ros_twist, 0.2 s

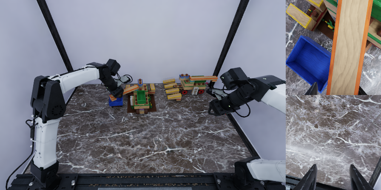R 240 -327 198, 39 11 -91, 28 -96 0, 43. L 444 161 142, 37 -19 -91, -74 -65 -16, 49. Camera -179 3 660, 76 1 -65, 0 -100 -1

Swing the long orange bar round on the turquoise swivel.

right_twist: {linear: {x: 0.000, y: 0.000, z: 0.000}, angular: {x: 0.00, y: 0.00, z: 0.00}}
right_gripper: {position: 0.043}
left_twist: {linear: {x: 0.043, y: 0.025, z: -0.002}, angular: {x: 0.15, y: -0.10, z: -0.32}}
left_gripper: {position: 0.048}
